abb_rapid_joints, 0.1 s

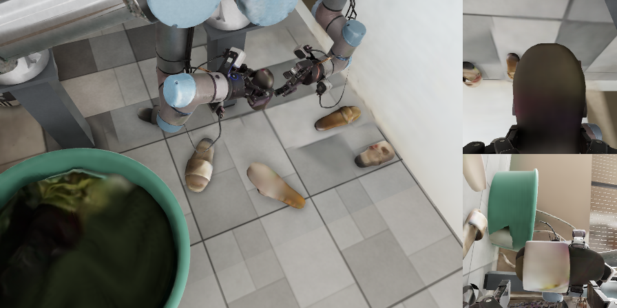R joints 184 -167 -106 -95 83 267, -157 -407 224, -18 98 13, -6 -14 99, 87. L joints -192 -163 -114 71 109 -4, -178 -329 294, 13 -90 -42, 99 12 6, 67. Camera -667 33 1003, 38 -23 -90, -38 -92 7
T_ROB_R: MoveAbsJ [183.5,-166.8,-105.7,-95.5,82.8,266.9], vmax, fine, tool0;
T_ROB_R: g_MoveTo 87.4;
T_ROB_L: MoveAbsJ [-192.1,-163.1,-114.3,70.9,108.8,-4.1], vmax, fine, tool0;
T_ROB_L: g_MoveTo 67.5;

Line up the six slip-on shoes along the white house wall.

T_ROB_R: MoveAbsJ [183.6,-166.8,-110.1,-91.6,81.9,267.5], vmax, fine, tool0;
T_ROB_R: g_MoveTo 87.2;
T_ROB_L: g_MoveTo 27.9;
